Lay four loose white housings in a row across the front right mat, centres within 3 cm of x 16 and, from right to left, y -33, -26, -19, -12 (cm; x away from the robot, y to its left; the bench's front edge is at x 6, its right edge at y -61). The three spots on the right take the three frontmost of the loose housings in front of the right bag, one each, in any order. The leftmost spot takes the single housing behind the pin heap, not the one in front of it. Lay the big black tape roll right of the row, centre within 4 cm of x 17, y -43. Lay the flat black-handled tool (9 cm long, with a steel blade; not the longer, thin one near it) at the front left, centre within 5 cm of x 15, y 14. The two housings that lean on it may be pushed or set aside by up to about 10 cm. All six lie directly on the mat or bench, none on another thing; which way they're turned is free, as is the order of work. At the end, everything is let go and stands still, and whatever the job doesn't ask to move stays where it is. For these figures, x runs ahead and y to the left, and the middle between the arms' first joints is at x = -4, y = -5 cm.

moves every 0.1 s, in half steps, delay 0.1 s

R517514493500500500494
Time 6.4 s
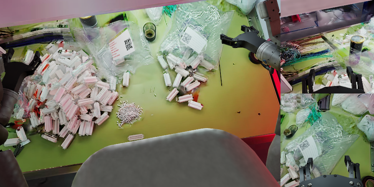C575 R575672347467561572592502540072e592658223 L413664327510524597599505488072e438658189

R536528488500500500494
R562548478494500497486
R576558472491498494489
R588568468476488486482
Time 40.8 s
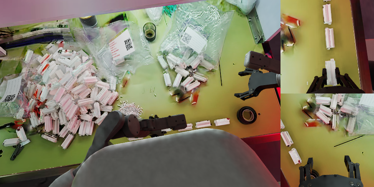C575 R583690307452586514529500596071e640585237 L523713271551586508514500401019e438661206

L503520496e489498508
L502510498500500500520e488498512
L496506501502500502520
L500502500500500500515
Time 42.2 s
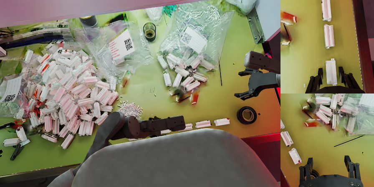C575 R583690307452586514529500596071e640585237 L523714270551586506515499401037e435660206

L459442493
L426448484
L395474475e402450466
L386490469e395434450
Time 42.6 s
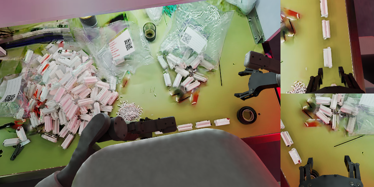C575 R583690307452586514529500596071e640585237 L511704266553585506514499401037e424655202

L373502469
L378502468
L376502467
L375502469
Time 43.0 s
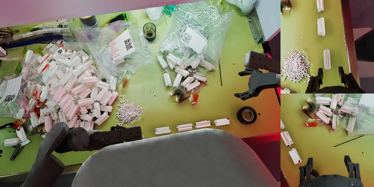C575 R583690307452586514529500596071e640585237 L486704260553585507514499401037e407638191

L375504471e438390457
L372504475e447388467
L366506476499500506500
L370506479
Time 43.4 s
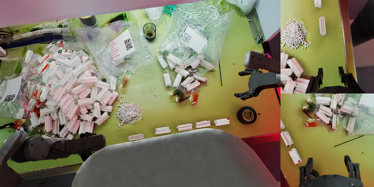C575 R583690307452586514529500596071e640585237 L461704255553585508514500401037e397619182

L372506477
L372506477
L372504479
L371504481
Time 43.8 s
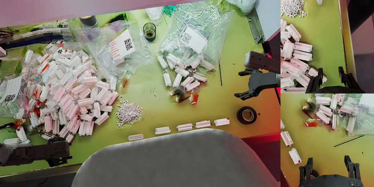C575 R583690307452586514529500596071e640585237 L435704251552585507513500401037e397610175

L383502487497478504500
L394502491497460508500e515484470
L408502491494448509500e520484465
L411502489492442509500
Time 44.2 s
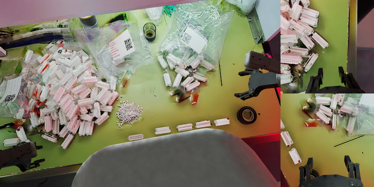C575 R583690307452586514529500596071e640585237 L413705249545588517537499407037e400609169

L414502494494440509500
L413502498494440509500
L419500499495442507500
L419498501494444509500
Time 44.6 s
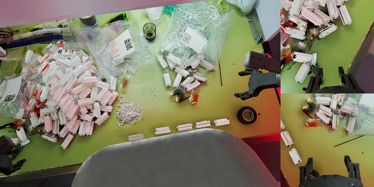C575 R583690307452586514529500596071e640585237 L395705248530591529573498432037e405610163

L437498502497456508500
L453498502499468506500
L475498502500484502500
L493498503
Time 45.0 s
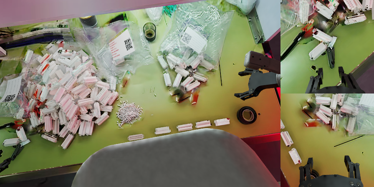C575 R583690307452586514529500596071e640585237 L385705248518593532587500451037e408612161

hold
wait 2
L511514506502502500500
L521528509500504500500
L521538509
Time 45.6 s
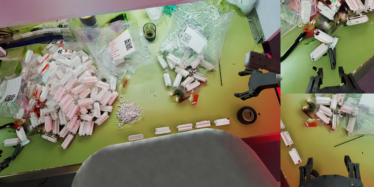C575 R583690307452586514529500596071e640585237 L387708249519593533587500451037e408613162

L514538514500502502500
L510534512
L508528511
L503520509
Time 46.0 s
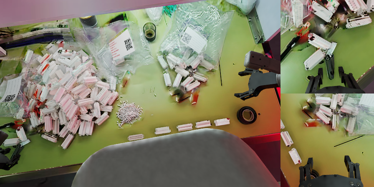C575 R583690307452586514529500596071e640585237 L390715251519593532587500450037e407616165

L501514506
L500506502500502500464
L500502502500502500464
L500500500500500500478
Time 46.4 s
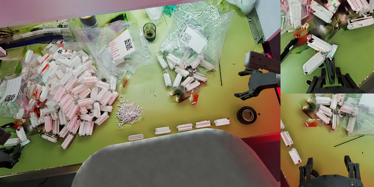C575 R583690307452586514529500596071e640585237 L390716252519593532586500450020e406617166

L500500500500500500481
L500500500500500500481
L500500500500500500481
hold
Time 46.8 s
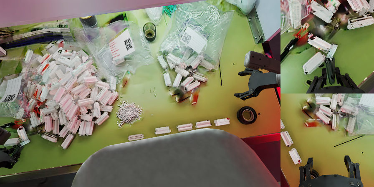C575 R583690307452586514529500596071e640585237 L390716252519593532586500450020e406616165

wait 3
L516492490
L531484483
L540466478500512500490
L540452478500524500490
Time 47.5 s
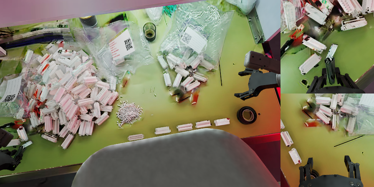C575 R583690307452586514529500596071e640585237 L395713249520593532585500447020e407614163

L541460484500542502490
L542474491500556502490
L545484497500562500490
L547492500498560500490
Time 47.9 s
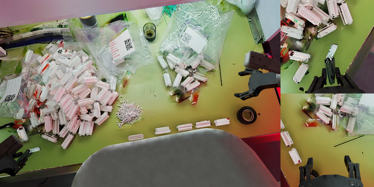C575 R583690307452586514529500596071e640585237 L404706247530593523559501419020e404608164

L549498500498560500490e468492537
L551500500500562500490e469492541
L566500507500548500490
L582500505500536500490
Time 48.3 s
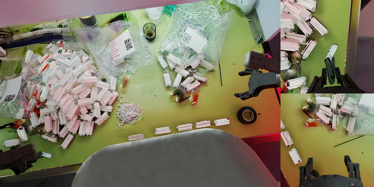C575 R583690307452586514529500596071e640585237 L414706248536593508523500403020e398605171

L606498511500518500490
L619498516
L621498518
L614500521
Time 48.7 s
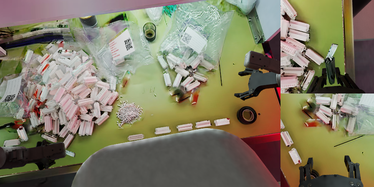C575 R583690307452586514529500596071e640585237 L436706251536593506517500401020e393604181

L598502520
L584504518e483526566
L561520514e514576512
L558530520
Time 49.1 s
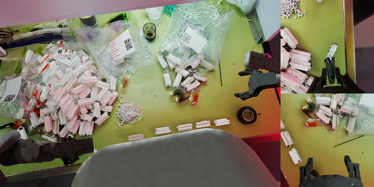C575 R583690307452586514529500596071e640585237 L453709254535593505515500401020e389608192

L534534514
L513534506
L504526503
L502516500
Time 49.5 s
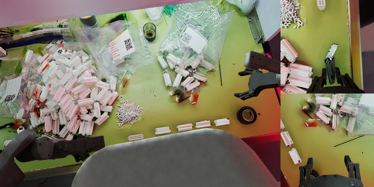C575 R583690307452586514529500596071e640585237 L457715255537593506515500401020e393619191

L502508500500500498518
L500504500500500498518
L500502500500500500515
hold
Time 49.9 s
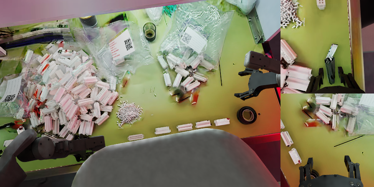C575 R583690307452586514529500596071e640585237 L457716256537593506515500401037e393620191

hold
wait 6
L498476500
L494452499
L470432499501502492513
